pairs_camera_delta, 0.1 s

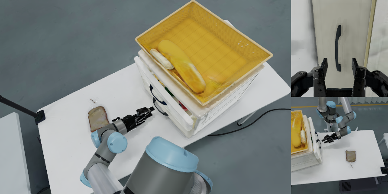R 27 77 990, 80 -37 47, 18 -59 -78, 50. Camera 1053, -15 -39 -91

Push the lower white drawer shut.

position x=-37 y=+7 z=-41 rotation rx=-0.2 ry=-0.4 rz=+0.2 grip=+38
